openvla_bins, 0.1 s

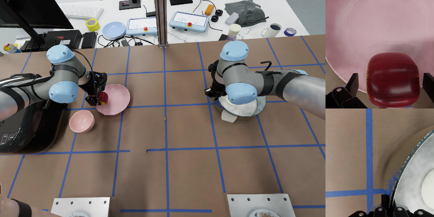R 278 -56 709, 18 41 90, 98 -10 -15, 7. L -340 -61 748, 4 41 91, -1 91 -41, 88. Camera 694, -5 -41 -91

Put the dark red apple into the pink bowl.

129 125 122 128 128 128 1 128 128 128 128 128 128 139
